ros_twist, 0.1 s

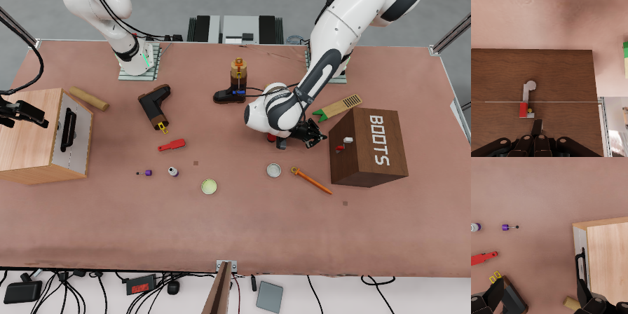R 577 -540 424, -2 -4 -100, 2 -100 4, 88. L 479 387 161, 5 92 -40, -100 6 0, 0. Camera 836 32 936, -32 -1 -95, -2 100 0

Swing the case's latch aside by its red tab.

right_twist: {linear: {x: 0.000, y: 0.000, z: 0.000}, angular: {x: 0.00, y: 0.00, z: 0.00}}
right_gripper: {position: 0.089}
left_twist: {linear: {x: -0.001, y: 0.013, z: -0.025}, angular: {x: -0.04, y: 0.01, z: -0.01}}
left_gripper: {position: 0.000}
